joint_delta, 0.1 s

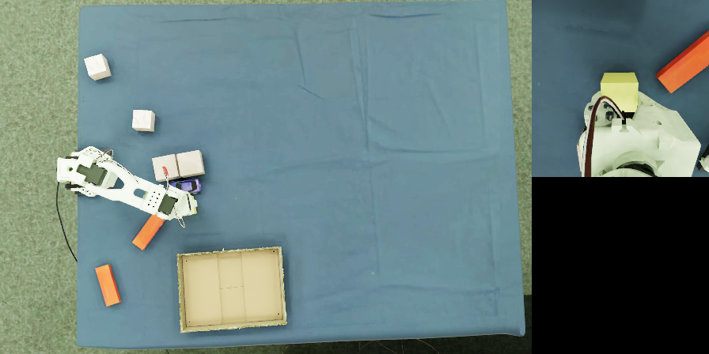R joints 24 6 16 67 37, 189 -81 31, 1 -1 -100, -98 -18 -1, 33. Camera 343 -103 1113, 3 8 -100, 100 -2 2

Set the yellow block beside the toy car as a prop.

R502497504500501519
